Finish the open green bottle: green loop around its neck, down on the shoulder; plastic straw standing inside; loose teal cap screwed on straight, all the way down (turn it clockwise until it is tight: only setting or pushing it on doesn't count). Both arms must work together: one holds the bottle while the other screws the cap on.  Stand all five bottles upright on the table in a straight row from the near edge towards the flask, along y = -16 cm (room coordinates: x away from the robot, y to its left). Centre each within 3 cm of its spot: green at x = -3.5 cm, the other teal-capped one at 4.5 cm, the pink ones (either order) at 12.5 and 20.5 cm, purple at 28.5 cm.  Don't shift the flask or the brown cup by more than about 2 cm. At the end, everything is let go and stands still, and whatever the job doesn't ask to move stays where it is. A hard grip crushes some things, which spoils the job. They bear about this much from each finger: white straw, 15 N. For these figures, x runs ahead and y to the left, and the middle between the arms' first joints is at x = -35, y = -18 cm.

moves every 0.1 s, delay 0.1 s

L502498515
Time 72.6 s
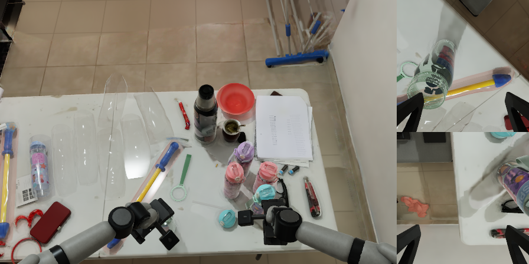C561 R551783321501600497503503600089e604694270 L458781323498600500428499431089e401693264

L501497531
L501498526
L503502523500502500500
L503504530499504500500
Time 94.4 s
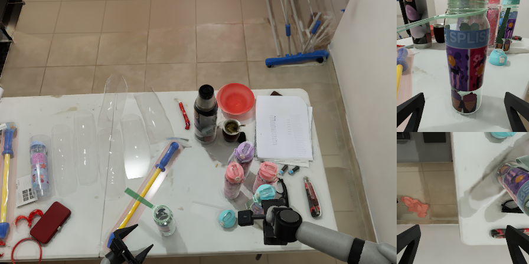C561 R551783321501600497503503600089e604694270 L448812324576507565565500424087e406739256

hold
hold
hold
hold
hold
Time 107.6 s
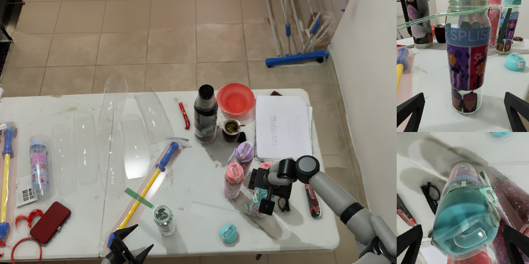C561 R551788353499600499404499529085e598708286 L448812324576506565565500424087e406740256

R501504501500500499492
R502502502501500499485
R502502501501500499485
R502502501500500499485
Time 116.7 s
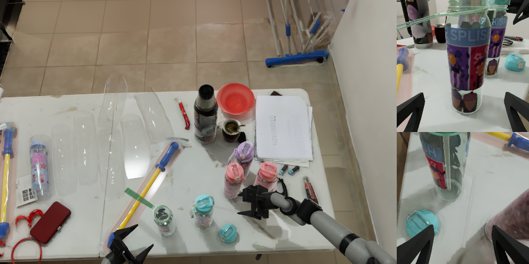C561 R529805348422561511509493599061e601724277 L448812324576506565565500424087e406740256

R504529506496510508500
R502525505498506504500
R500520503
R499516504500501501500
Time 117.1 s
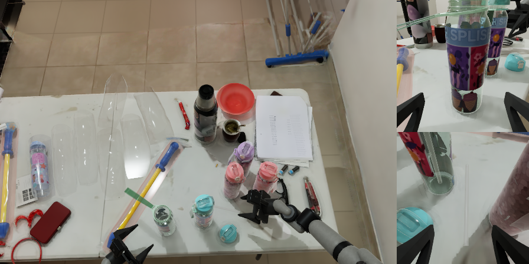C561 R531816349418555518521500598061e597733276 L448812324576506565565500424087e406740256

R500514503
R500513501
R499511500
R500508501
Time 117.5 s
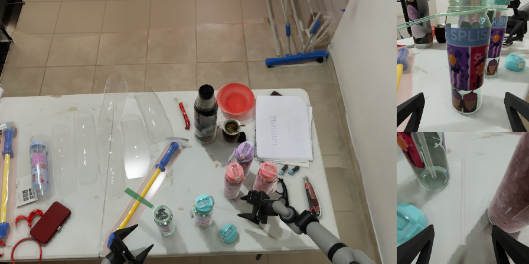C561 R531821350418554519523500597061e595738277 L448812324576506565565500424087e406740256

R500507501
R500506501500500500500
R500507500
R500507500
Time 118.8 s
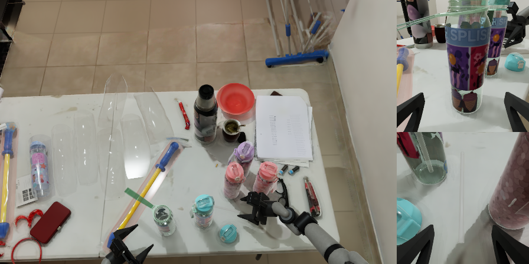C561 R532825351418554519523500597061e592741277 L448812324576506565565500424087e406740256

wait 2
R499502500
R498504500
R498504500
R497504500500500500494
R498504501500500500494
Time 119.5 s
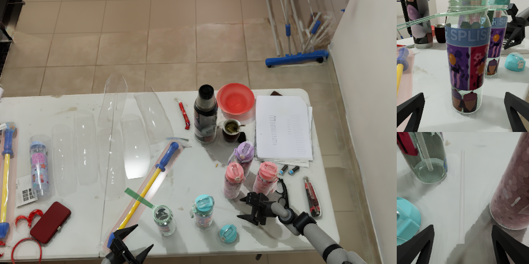C561 R531827351418554519523500597059e592742278 L448812324576506565565500424087e406740256

R498504500
R498503500
R498504500
R498504500
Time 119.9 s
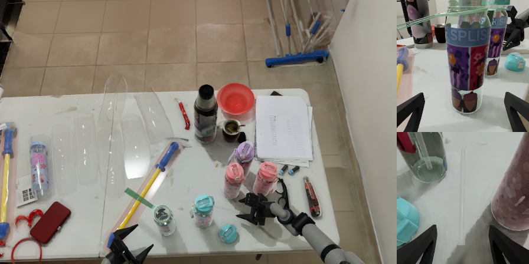C561 R530828351418554519523500597055e591743278 L448812324576506565565500424087e406740256

R497505500
R498504499
R498504500500500501493
R498504500500500500493
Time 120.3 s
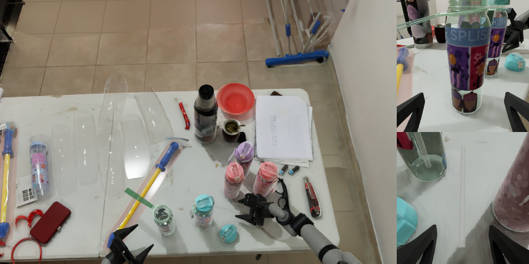C561 R530830351418554519522500597053e589745278 L448812324576506565565500424087e406740256

R498506500
R497504500
R498505500
R498505500
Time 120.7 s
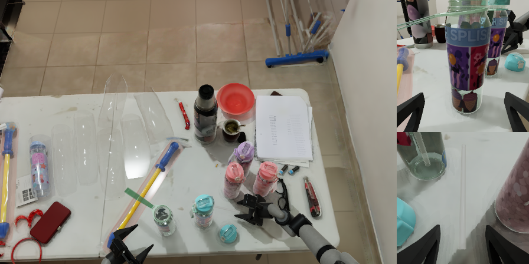C561 R529832351418554519522500597047e588746279 L448812324576506565565500424087e406740256

R498505501
R497503500
R498503500500500501495
R499504500500500501495
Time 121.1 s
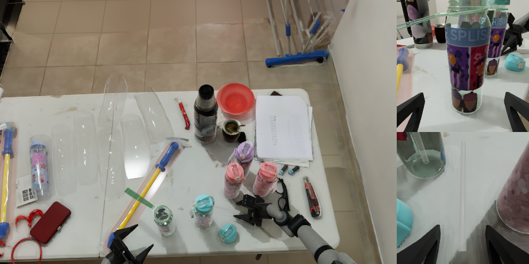C561 R528833351418554519522500597046e586748279 L448812324576506565565500424087e406740256

R499506499
R498506499
R499505500
R499503501
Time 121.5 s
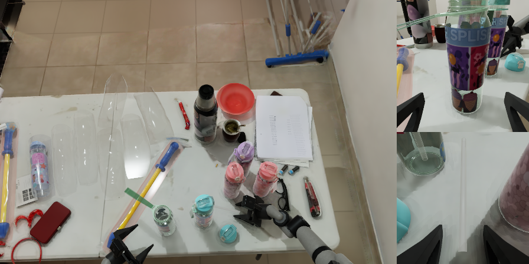C561 R528835351418554519523500597043e585749279 L448812324576506565565500424087e406740256

R499503500
R499504500
R500506499
R500500500
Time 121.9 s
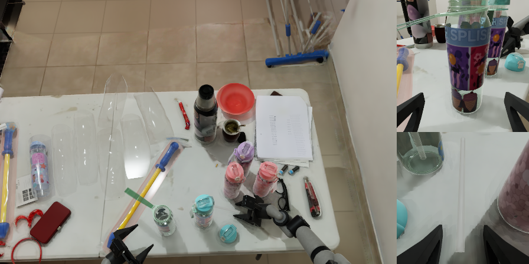C561 R528836352417553519522499598043e584750279 L448812324576506565565500424087e406740256

R500500500500500500500
R501500500
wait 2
R500500501500501500464
R500500501500501500464
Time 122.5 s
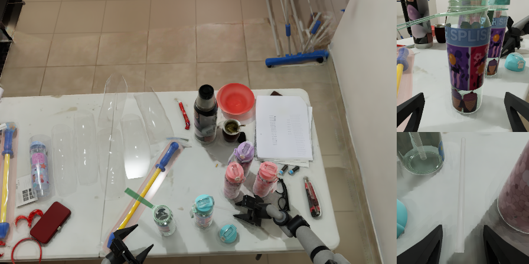C561 R528836352417553519521499598036e583750280 L448812324576506565565500424087e406740256

R501500501500501500479
hold
hold
hold
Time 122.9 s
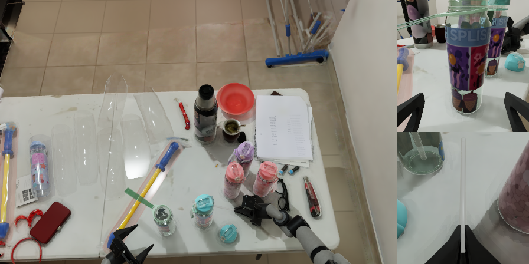C561 R528836352417553519522499598005e584749279 L448812324576506565565500424087e406740256

hold
R500494500
R500488500
R500468500
R503450504
R505439508
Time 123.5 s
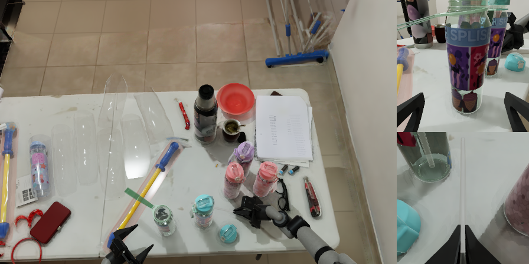C561 R526827349417553517522502598005e590743278 L448812324576506565565500424087e406740256

R508442508
R506445503
R503446500
R503444502
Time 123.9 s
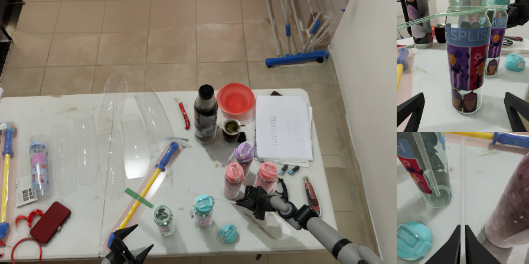C561 R527807351417553518522501598005e599729276 L448812324576506565565500424087e406740256

R503443504
R502444503
R501444501
R502445501
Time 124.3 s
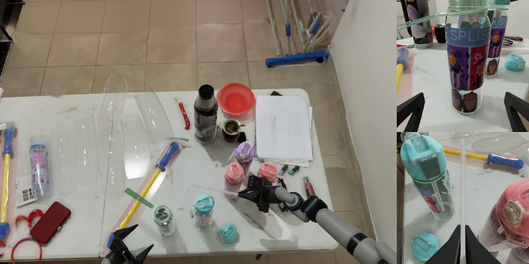C561 R528786351417553519522500598005e604714274 L448812324576506565565500424087e406740256

R502444501
R501465500
R500487499
R499501496
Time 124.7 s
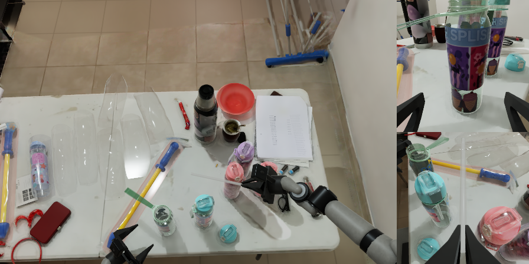C561 R529769353418553521523498597005e606703271 L448812324576506565565500424087e406740256

R498501496
R498500497
R499499497
R499499498
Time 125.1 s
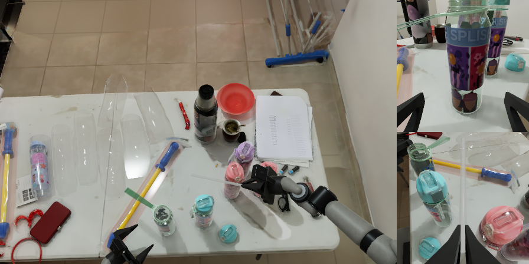C561 R529769352418553520523498597005e606703271 L448812324576506565565500424087e406740256

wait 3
R499499500501499500500e500500501
R494495501504497499500e499500502
R488491503508493499500e498501505
R481485505512490498500e496501508
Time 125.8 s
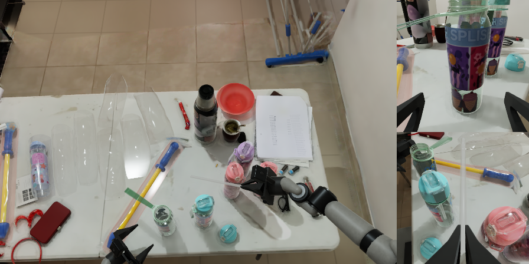C561 R528769352417553519520497598005e606703272 L448812324576506565565500424087e406740256

R473480505516487497500e494501511
R470477504519484496500e493500512
R465474503522482496500e492499515
R461471500524479495500e490498517
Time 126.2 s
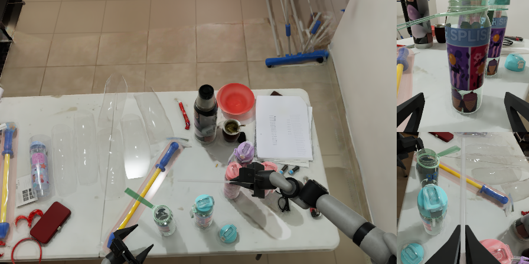C561 R517762353416553514501475597005e604703276 L448812324576506565565500424087e406740256

R458470496526477495500e489497518
R456469492528475494500e487496519
R455472488529474493500e485494520
R456473485530473492500e483493521
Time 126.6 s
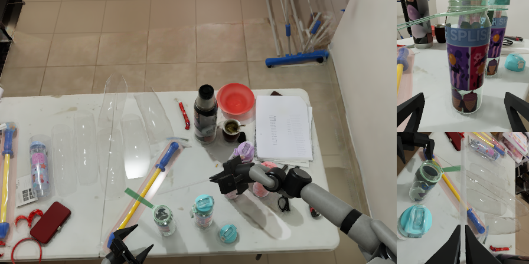C561 R501751351417556507469444577005e599702283 L448812324576506565565500424087e406740256

R457476482531471491500e482491521
R460480481532471490500e480489521
R462484478531471489500e478488520
R466486479531471489500e478486519
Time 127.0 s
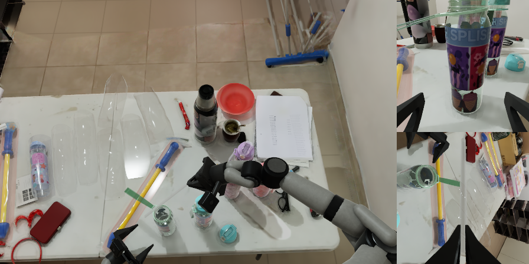C561 R485743343424565501438427529005e592699291 L448812324576506565565500424087e406740256

R470490481531472488500e476485518
R473493483530473487500e476485517
R477495486529474487500e475484515
R480496489528476486500e475484513
